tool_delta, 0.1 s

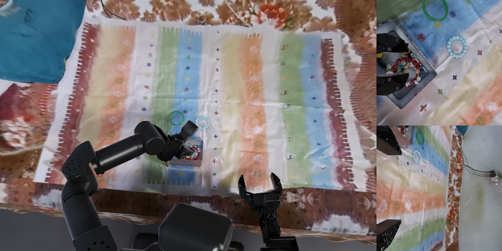R 286 1159 294, -6 30 95, 100 -3 8, 82. L 21 1283 425, 30 90 31, 73 -1 -68, 8. Camera 1357, 2 92 38, 100 -2 0

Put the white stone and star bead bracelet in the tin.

L497500507500500500492
